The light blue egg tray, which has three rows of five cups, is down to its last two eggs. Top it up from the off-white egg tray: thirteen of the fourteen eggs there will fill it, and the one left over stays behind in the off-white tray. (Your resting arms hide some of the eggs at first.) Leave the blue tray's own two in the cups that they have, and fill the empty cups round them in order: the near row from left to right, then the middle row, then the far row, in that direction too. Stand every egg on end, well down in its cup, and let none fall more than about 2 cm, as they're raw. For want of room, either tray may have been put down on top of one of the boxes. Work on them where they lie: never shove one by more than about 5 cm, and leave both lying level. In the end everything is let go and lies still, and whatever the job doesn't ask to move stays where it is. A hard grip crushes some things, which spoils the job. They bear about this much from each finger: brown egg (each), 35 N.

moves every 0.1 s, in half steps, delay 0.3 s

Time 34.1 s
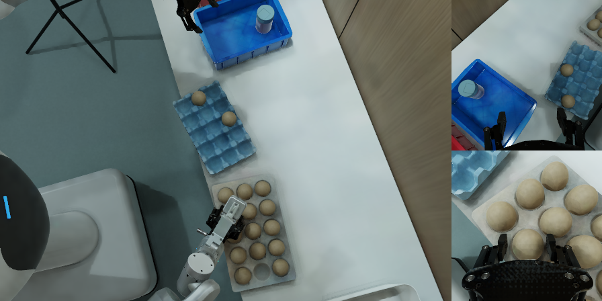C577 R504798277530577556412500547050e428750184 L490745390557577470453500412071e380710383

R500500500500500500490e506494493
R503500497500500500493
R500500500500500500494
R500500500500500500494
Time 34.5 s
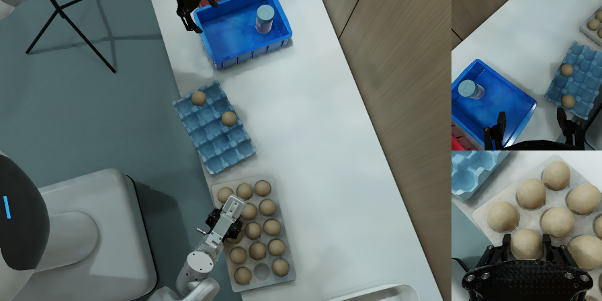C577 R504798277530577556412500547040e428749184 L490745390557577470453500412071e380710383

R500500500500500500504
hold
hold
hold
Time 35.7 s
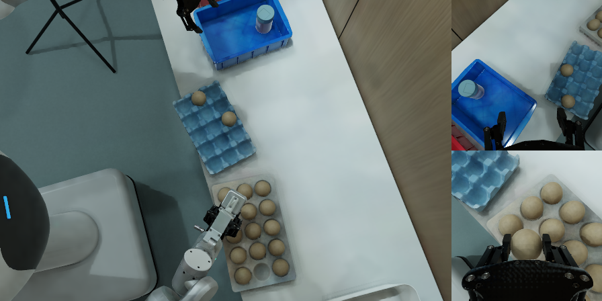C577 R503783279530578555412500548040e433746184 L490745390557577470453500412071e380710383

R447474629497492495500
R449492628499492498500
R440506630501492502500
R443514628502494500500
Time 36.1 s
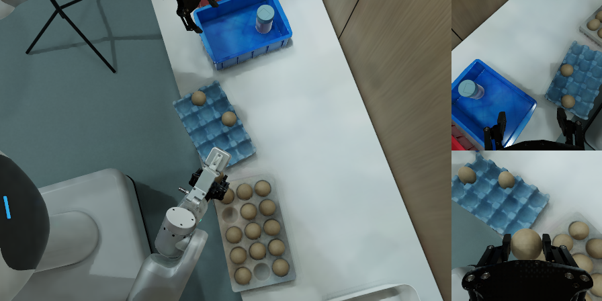C577 R494771302529577556411500545040e443740195 L490745390557577470453500412071e380710383

R443522628502494500500
R441528626500494500500e503474593
R448532613500494500500e505464583
R459534603499494498500
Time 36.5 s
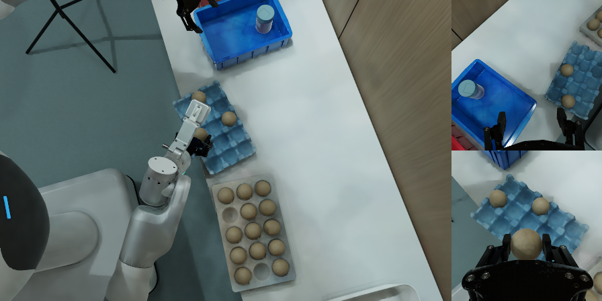C577 R483773328527577558409501541040e443741216 L490745390557577470453500412071e380710383

R470532573
R477526546
R493516519e507482514
R496504507e512484503
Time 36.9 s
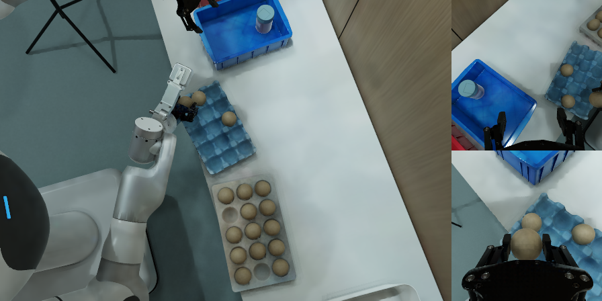C577 R473780350525577559408500538040e442736232 L490745390557577470453500412071e380710383

R508496500
hold
hold
hold
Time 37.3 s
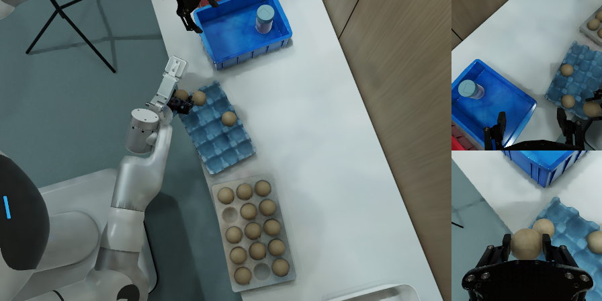C577 R471782354524577559407500538040e442734237 L490745390557577470453500412071e380710383

hold
R498516500
R499534498
R497552495
R499560496e500500498
R499552496e502498500
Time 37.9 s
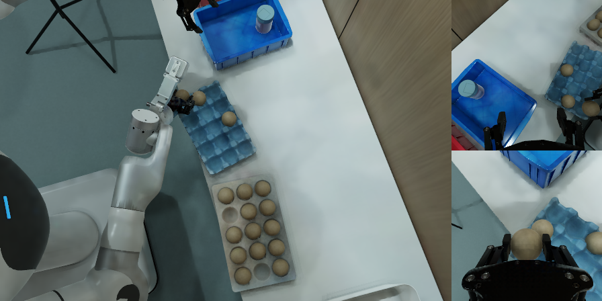C577 R471784354525577559407501538040e442734237 L490745390557577470453500412071e380710383

R503540495
R500526498
R496518499
R496508501500498500514
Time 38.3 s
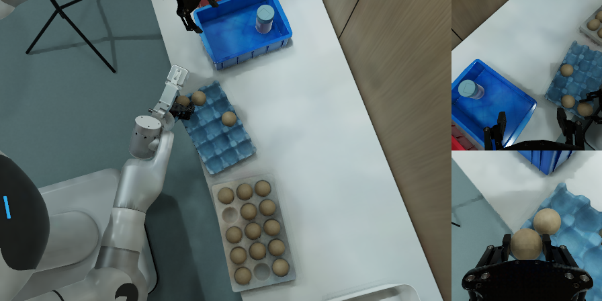C577 R471794354525577559407501538040e442734237 L490745390557577470453500412071e380710383

R498504500500498500510
R498502500500500500507
hold
hold
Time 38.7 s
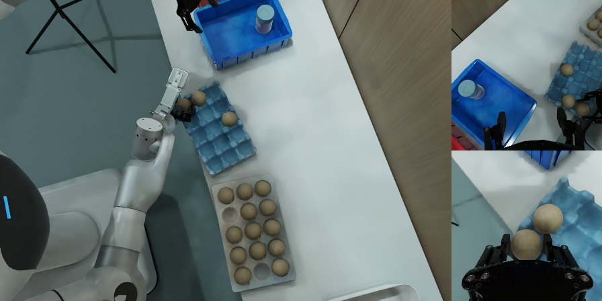C577 R471797353524577559407501537046e441735237 L490745390557577470453500412071e380710383

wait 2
R500482500
R500462500
R516446469498502500500
R527442437498506501500
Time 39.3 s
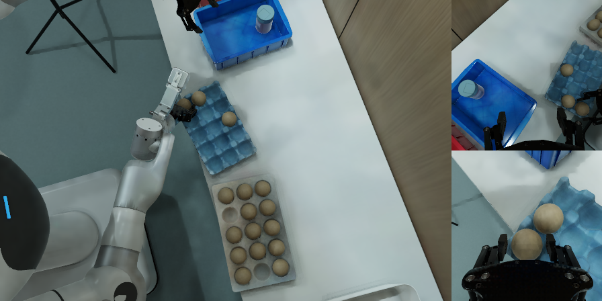C577 R471797353525577559407501537049e442735236 L490745390557577470453500412071e380710383

R546452402495510503500
R549464382495510503500e532498401
R555478371495512503500e529492394
R558484368493512503500
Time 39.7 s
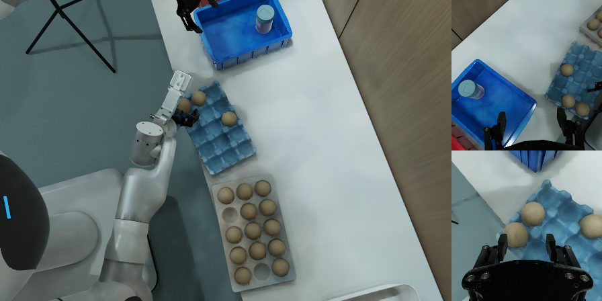C577 R474787344525578557408501540049e445734228 L490745390557577470453500412071e380710383

R556490369493512503500
R554496369493512503500
R554502367493512503500e508466399
R554504367493512503500e506456399
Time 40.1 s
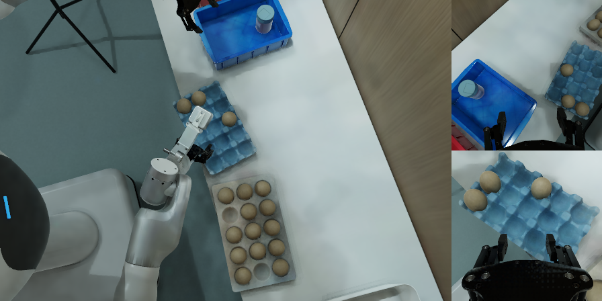C577 R485782318527581551412500547049e450733207 L490745390557577470453500412071e380710383

R559508364491512502500
R554512369493512503500
R552520375493512503500
R548524384493512503500
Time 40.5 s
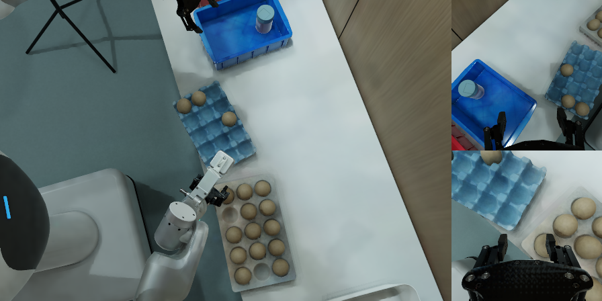C577 R495783292529584545416500554049e450728187 L490745390557577470453500412071e380710383

R533530420493508503500e493470459
R520532451496506501500e499476477
R509516478
R502506490
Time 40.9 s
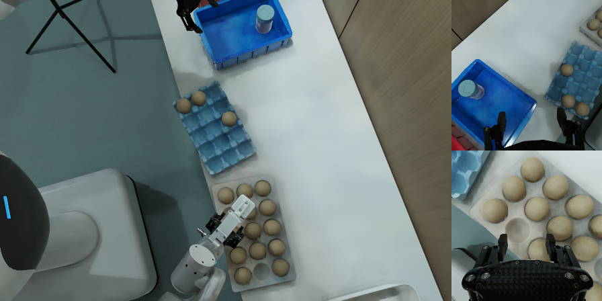C577 R505787268530587540420500560049e447722173 L490745390557577470453500412071e380710383

hold
hold
R502514499
R502528500
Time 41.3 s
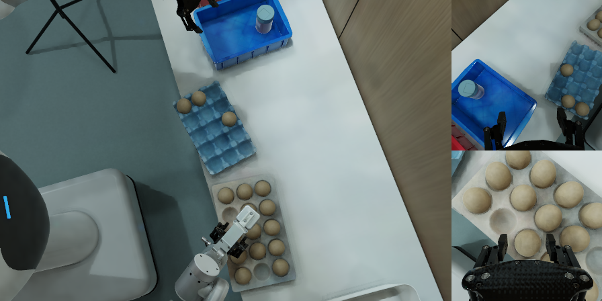C577 R507790264531587538421501562049e447720171 L490745390557577470453500412071e380710383

R500536500
R498536500
R500528498
R498520500
R498510500
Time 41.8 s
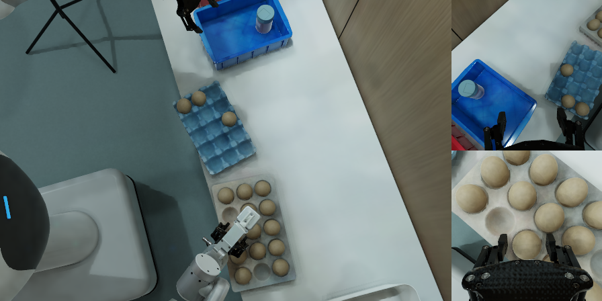C577 R507795264531587538421501562049e447721172 L490745390557577470453500412071e380710383

R498506500
R500504500502500500492
R500502500502500500492
R501504496500500500486
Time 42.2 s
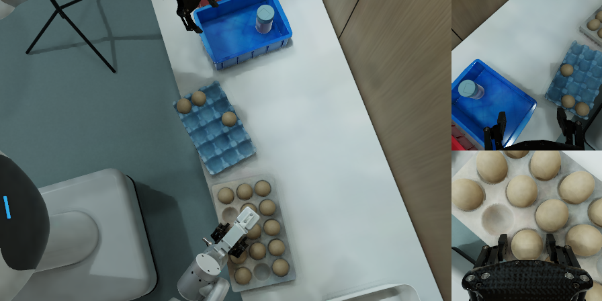C577 R507798264531587538421501562049e447722173 L490745390557577470453500412071e380710383

R501502496498500500490
R500502498500500500494
R499502498500500500494
R498502500500500500495
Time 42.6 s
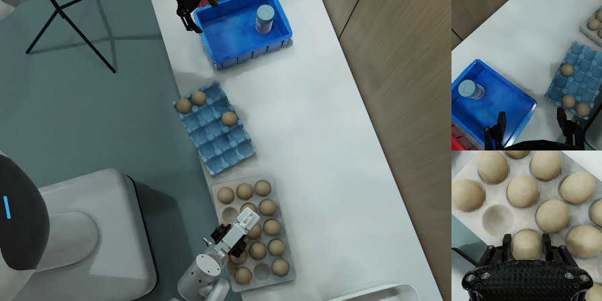C577 R507798264531587539421500562039e447722172 L490745390557577470453500412071e380710383

R500502500500500500505
R500502500
R500482500
R499462498
R499418512
R499388522500498498500
R488384561503490497500
R476398591503484497500
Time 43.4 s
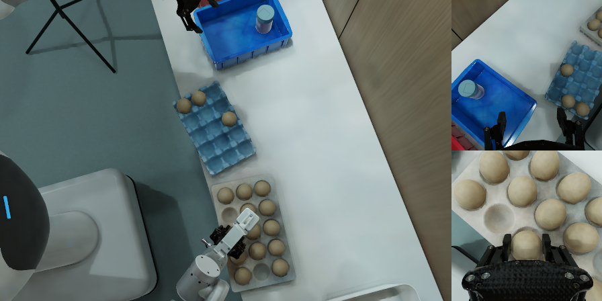C577 R506794264530588538422500562039e447721172 L490745390557577470453500412071e380710383

R459428622502480499500e545474570
R456450631503480497500e546470583
R456476631501478496500
R454488633502478499500
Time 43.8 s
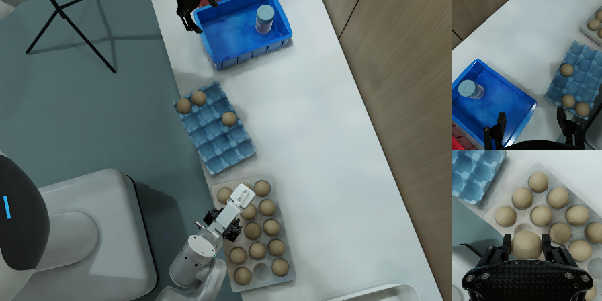C577 R502774276527588540417500556039e452717178 L490745390557577470453500412071e380710383

R450504632500478500500
R451512630500478500500e517474611
R451520630500478500500e511468611
R458522626501480496500
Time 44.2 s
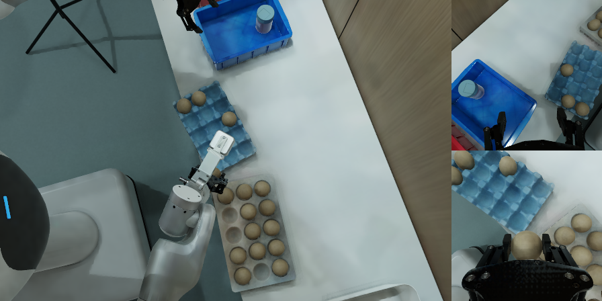C577 R492771303522587544410500543039e459714197 L490745390557577470453500412071e380710383

R455528619500480498500
R458534609500482500500
R473528578500488498500
R483524547500492500500
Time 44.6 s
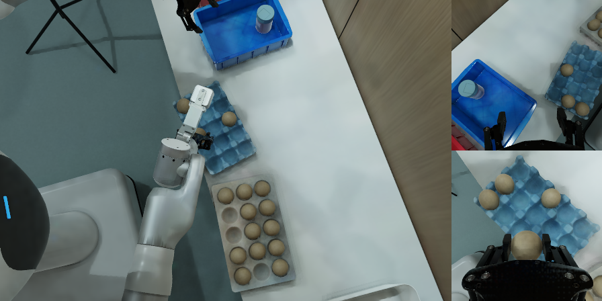C577 R482776329514587547404500529039e459711219 L490745390557577470453500412071e380710383

R495512521
R500500508
R501496504
R501496504
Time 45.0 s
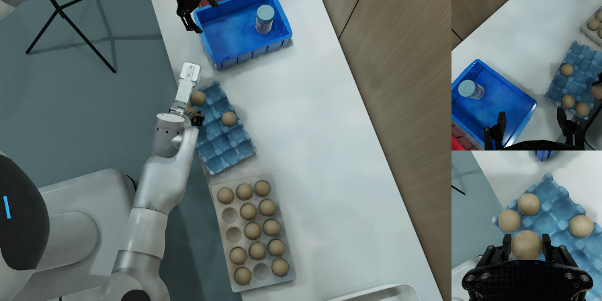C577 R477782343510587548402500521039e455711234 L490745390557577470453500412071e380710383

R499496504
R499496504
R499496504
R499496504
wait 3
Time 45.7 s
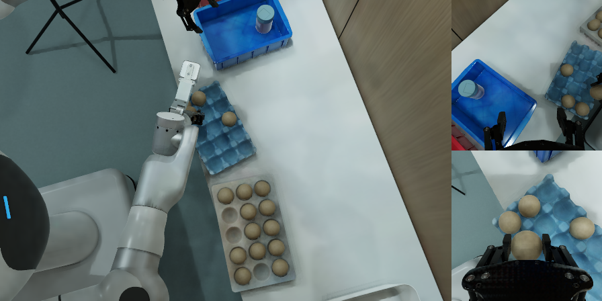C577 R477783343510587548402500521039e455711235 L490745390557577470453500412071e380710383

R500516500
R500532502
R497552497
R497560497
R499554498
R499544498
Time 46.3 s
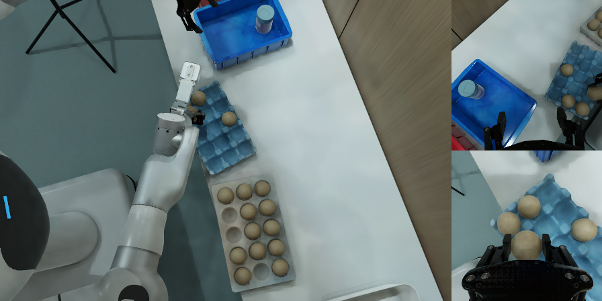C577 R477786344511587549402500521039e454712236 L490745390557577470453500412071e380710383

R499528498
R497520495
R499510498500502500514
R499506498498502500511
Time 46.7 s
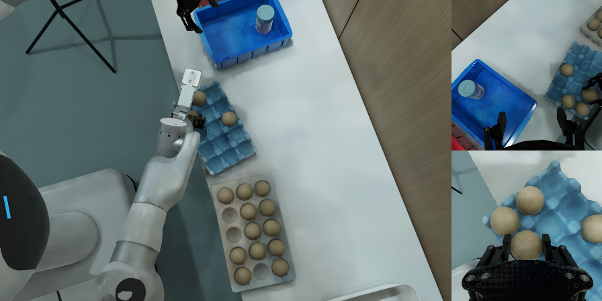C577 R477795344510587548402500521039e452715238 L490745390557577470453500412071e380710383

R496504499500500500507
R498502500
R499504498
R499504498
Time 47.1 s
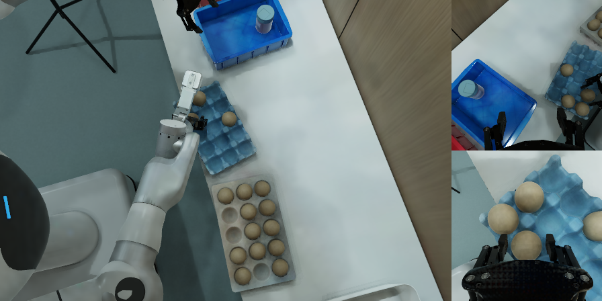C577 R477797344511587548402501521049e452716238 L490745390557577470453500412071e380710383

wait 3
R500484498
R500466498
R515454473500504500500
R524456442500506500500
R540464403500512498500
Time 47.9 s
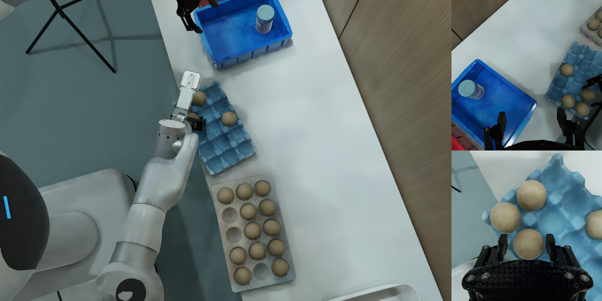C577 R477795343511587548402501521049e453716236 L490745390557577470453500412071e380710383

R545468379502514499500
R546478367502514500500
R546482365500516502500
R546488365500516502500
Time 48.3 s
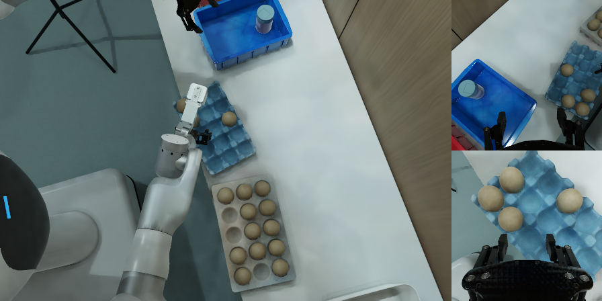C577 R482787329514587547404501527049e458714221 L490745390557577470453500412071e380710383

R550490366500516500500
R548494366502516500500
R548494367502514499500
R549500364500516498500
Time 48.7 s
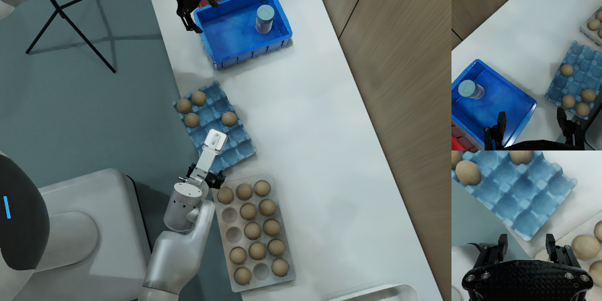C577 R492785301519587545407501538049e459712196 L490745390557577470453500412071e380710383

R549504364500516500500
R545512371500514500500
R544518377498514500500
R528524416498510500500
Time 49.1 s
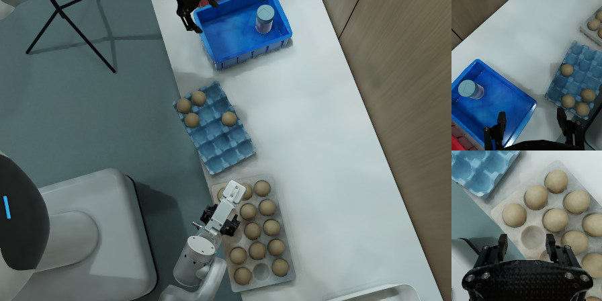C577 R501784273524587544412500547049e453709175 L490745390557577470453500412071e380710383

R520528449500508500500e482512481
R507518481e491512494
R504506493
hold
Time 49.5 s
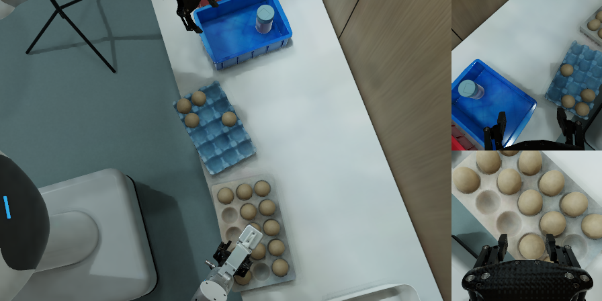C577 R509788252528587541416501554049e447706163 L490745390557577470453500412071e380710383

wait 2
R502512500
R501526502
R498538501
R498538501
